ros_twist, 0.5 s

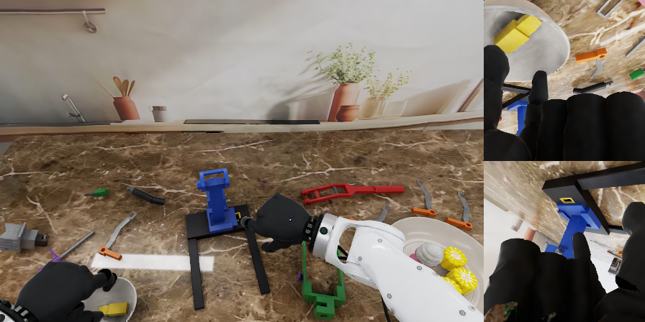R 469 -51 72, -3 50 -86, -72 -61 -33, 46, tips -8 -118 205, 7 -175 197, -25 -133 94, -8 -135 88, 8 -125 80. L 325 250 70, 2 -45 -89, 100 4 1, 32, tips -11 128 200, -1 166 192, -23 131 94, -13 128 84, 4 124 76. Camera 160 -10 625, 69 0 -73, 0 -100 0

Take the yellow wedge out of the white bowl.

right_twist: {linear: {x: 0.000, y: 0.000, z: 0.000}, angular: {x: 0.00, y: 0.00, z: 0.00}}
right_gripper: {position: 0.046}
right_thumb: {thumb_x: 0.000, thumb_y: 0.000, thumb_z: 0.000}
right_index: {index_x: 0.000, index_y: 0.000, index_z: 0.000}
right_middle: {middle_x: 0.000, middle_y: 0.000, middle_z: 0.000}
right_ring: {ring_x: 0.000, ring_y: 0.000, ring_z: 0.000}
right_little: {little_x: 0.000, little_y: 0.000, little_z: 0.000}
left_twist: {linear: {x: 0.000, y: -0.008, z: -0.047}, angular: {x: 0.00, y: 0.00, z: 0.03}}
left_gripper: {position: 0.030}
left_thumb: {thumb_x: 0.000, thumb_y: 0.000, thumb_z: 0.000}
left_index: {index_x: 0.000, index_y: 0.000, index_z: 0.000}
left_middle: {middle_x: 0.000, middle_y: 0.000, middle_z: 0.000}
left_ring: {ring_x: 0.000, ring_y: 0.000, ring_z: 0.000}
left_little: {little_x: 0.000, little_y: 0.000, little_z: 0.000}
